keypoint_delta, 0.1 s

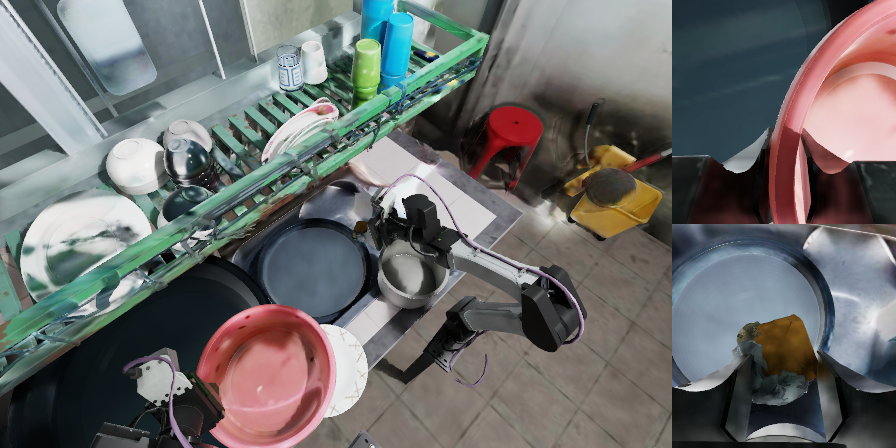R 88 816 501, -77 40 49, 55 5 83, 48. L -238 695 77, -19 66 72, 88 -21 42, 19. Camera 966, 0 84 54, 100 0 0

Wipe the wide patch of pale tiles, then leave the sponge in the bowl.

R493466483505499508498493498 L510501502496503494530497512
